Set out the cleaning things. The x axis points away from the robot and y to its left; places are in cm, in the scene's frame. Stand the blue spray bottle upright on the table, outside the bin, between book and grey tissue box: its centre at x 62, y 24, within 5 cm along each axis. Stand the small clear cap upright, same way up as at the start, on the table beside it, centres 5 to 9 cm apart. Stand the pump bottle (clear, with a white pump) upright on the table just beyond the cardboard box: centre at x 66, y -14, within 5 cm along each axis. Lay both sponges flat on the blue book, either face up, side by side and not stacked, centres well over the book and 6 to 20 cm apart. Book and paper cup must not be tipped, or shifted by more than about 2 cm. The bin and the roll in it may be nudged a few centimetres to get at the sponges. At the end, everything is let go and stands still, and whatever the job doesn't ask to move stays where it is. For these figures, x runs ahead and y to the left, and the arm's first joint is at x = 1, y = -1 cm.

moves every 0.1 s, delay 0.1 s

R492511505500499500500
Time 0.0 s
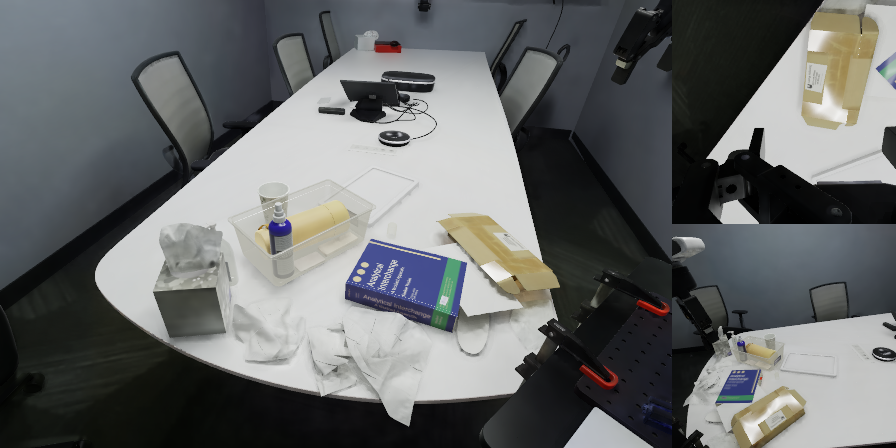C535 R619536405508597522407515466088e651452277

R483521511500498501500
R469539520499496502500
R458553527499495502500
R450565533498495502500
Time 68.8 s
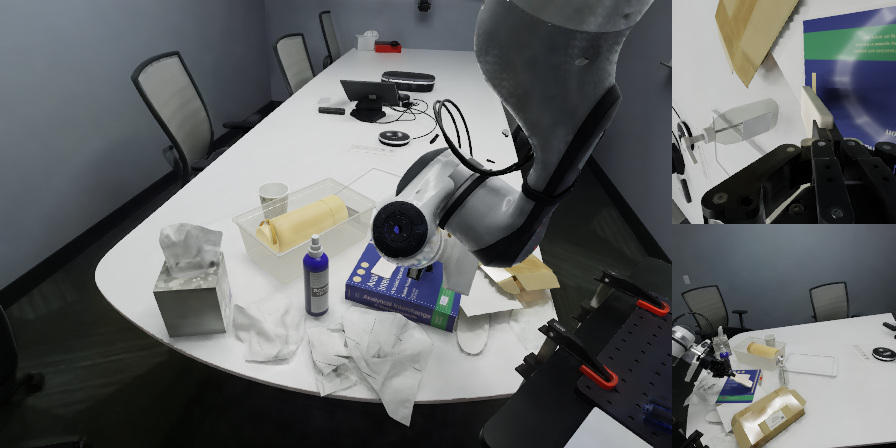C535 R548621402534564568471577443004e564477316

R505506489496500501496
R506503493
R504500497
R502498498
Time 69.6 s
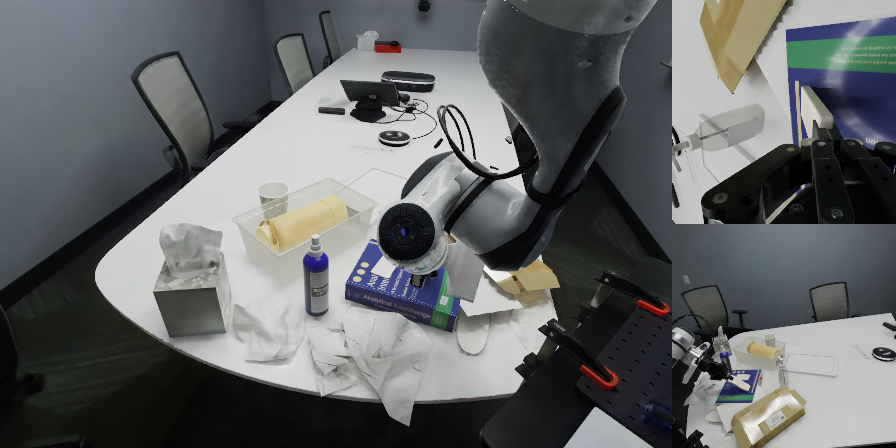C535 R549624399534567566470574440004e564477316

R501498500
hold
hold
hold
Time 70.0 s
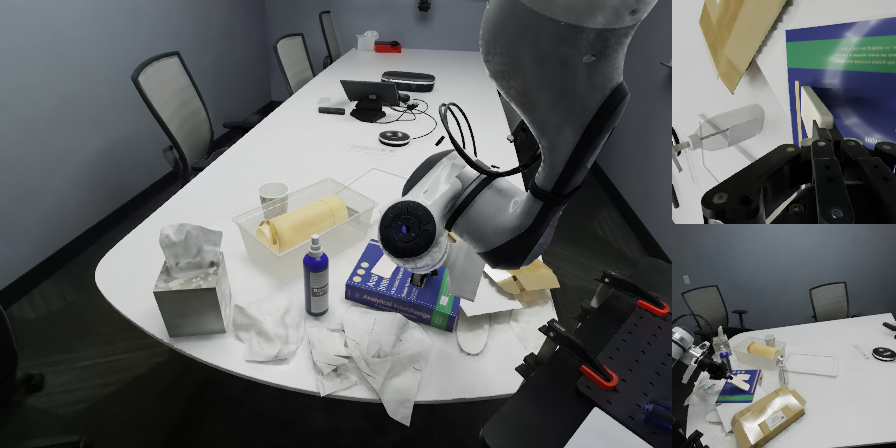C535 R549623399534568566469574440004e564477316

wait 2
R498509497500500499521
R496518493500500500521
R494525491498500501521
R493529491497501502512
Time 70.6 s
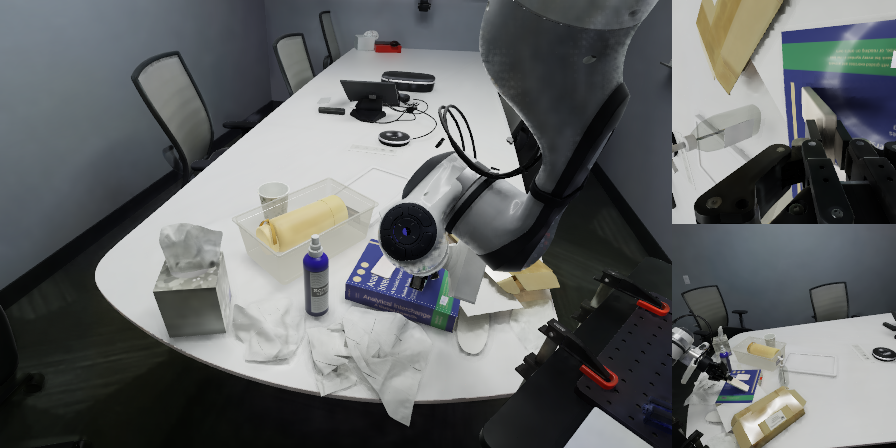C535 R549625397533568565470573439020e564477317

R490529490497501502505
R487528488496501503500
R484519483498501502500
R482509478
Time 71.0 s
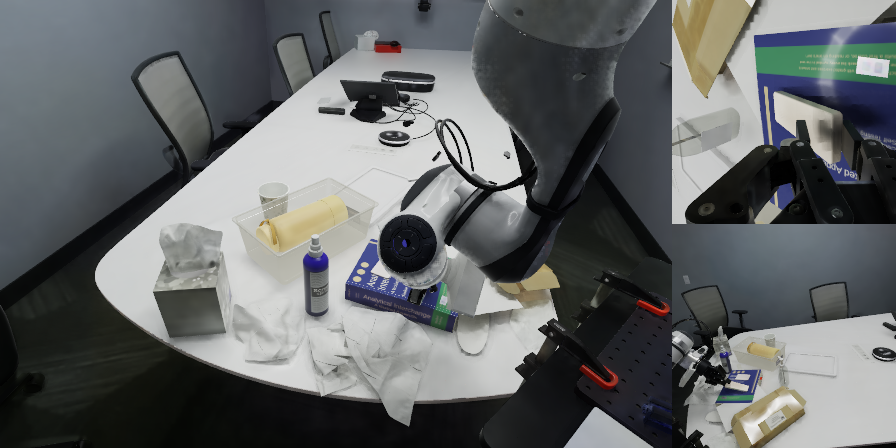C535 R548630393532571562469570436029e563479317

R487490487494501504520
R493471497490501506520
R502449509483501508540
R510434516478502510533
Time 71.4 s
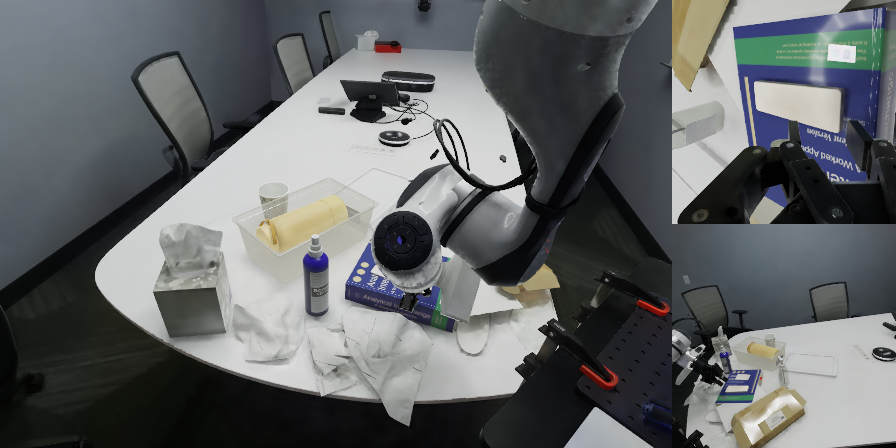C535 R543628389529576559466565432046e566475319

R514433516477502510538
R515438512479501510529
R511460501485500507520
R506480491491499504512
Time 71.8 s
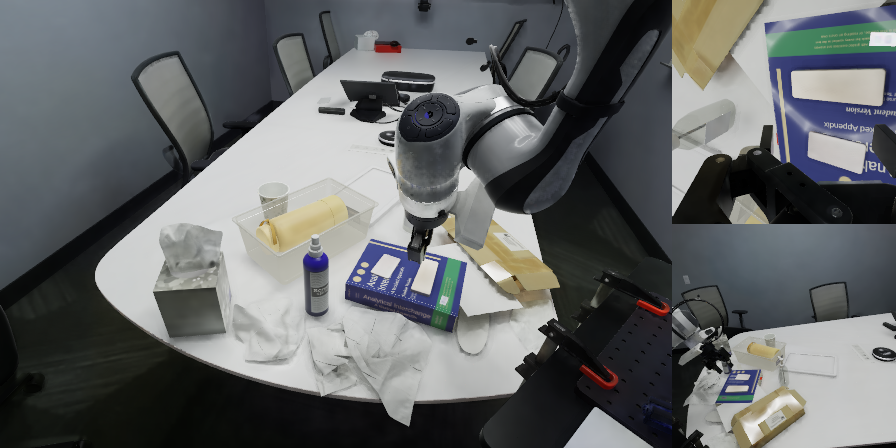C535 R546610398522588543459548422081e583459331

R501496486495499502500
R499505486497499500500
R498507491
R498506494
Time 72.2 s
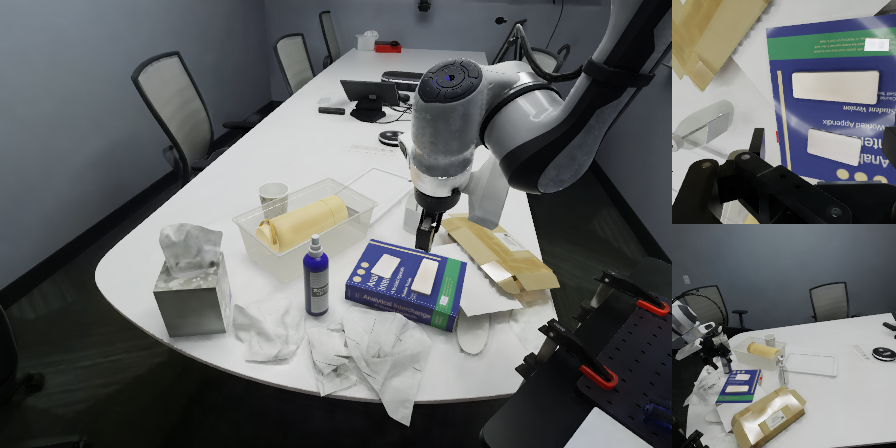C535 R547605396519590539459543420088e591454332

R498505498
R498504499
R499504501
R499503502
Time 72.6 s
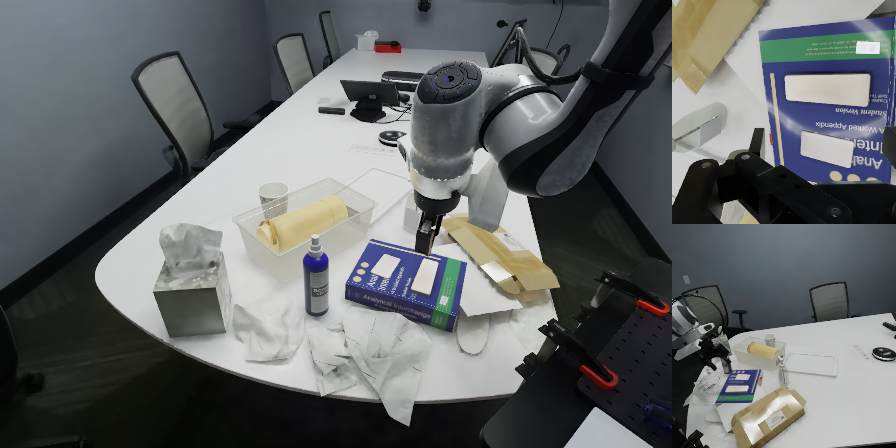C535 R547606394519591537459542419088e590454332

R499501503
R499500504
R498499504
R498498504
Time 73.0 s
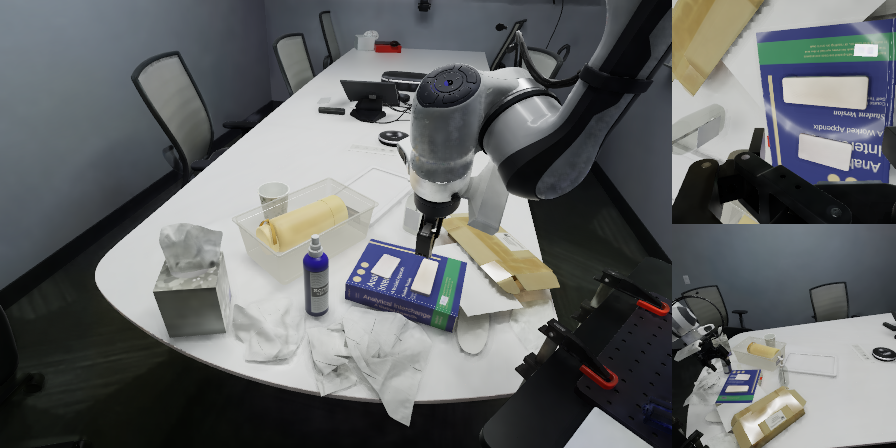C535 R547607394520591537459542419088e590454332

R499499503
hold
hold
hold
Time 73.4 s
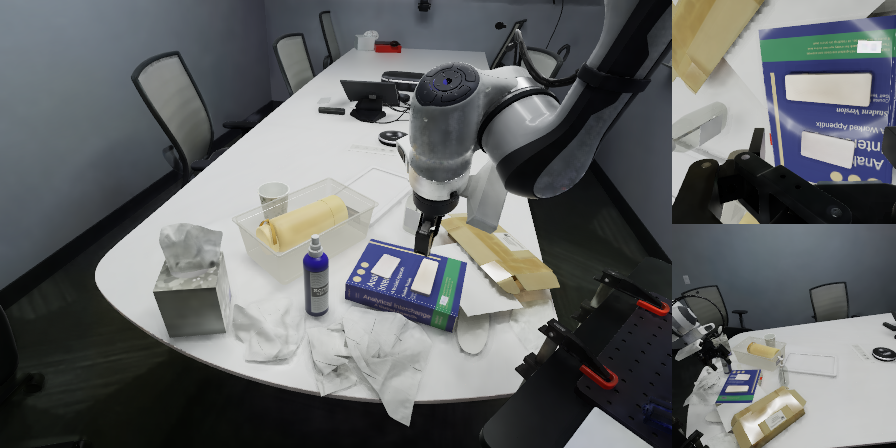C535 R547607395520591537459542419088e589455332

hold
hold
hold
hold
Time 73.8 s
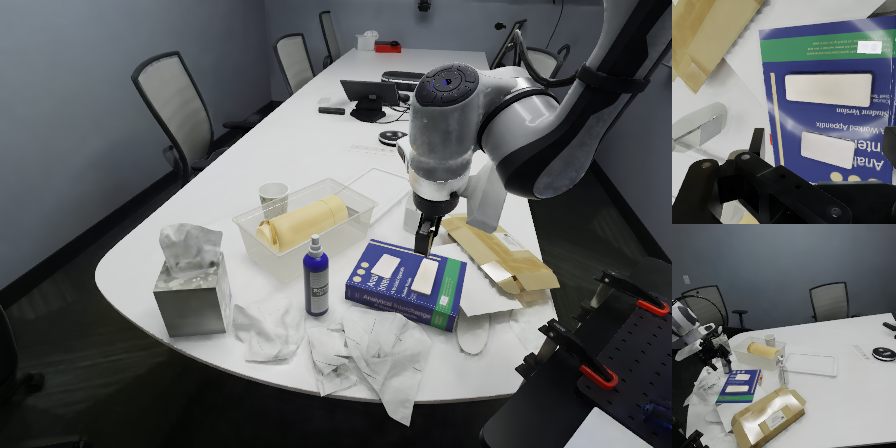C535 R547607395520591538459542419088e589455332

hold
hold
hold
hold
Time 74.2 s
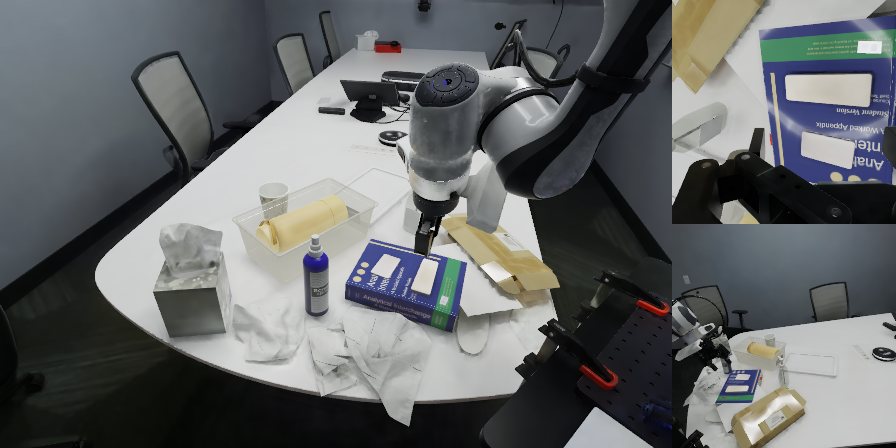C535 R547607395520591538459542419088e589455332

hold
hold
hold
hold
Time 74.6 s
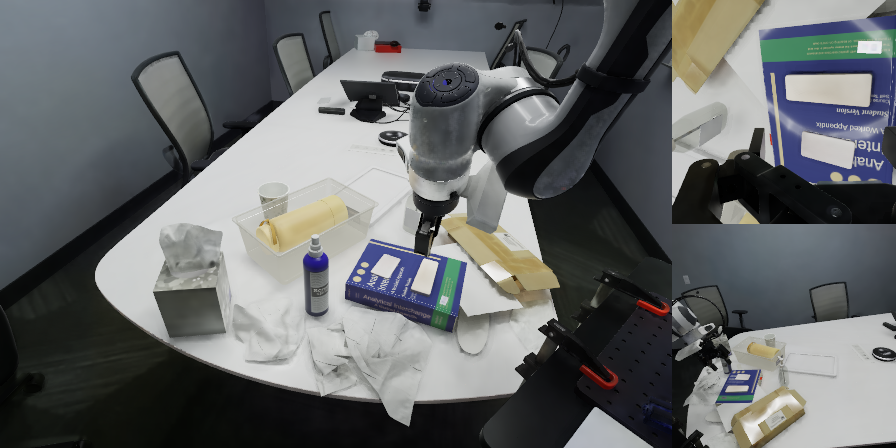C535 R547607395520591538459542419088e589455332

done
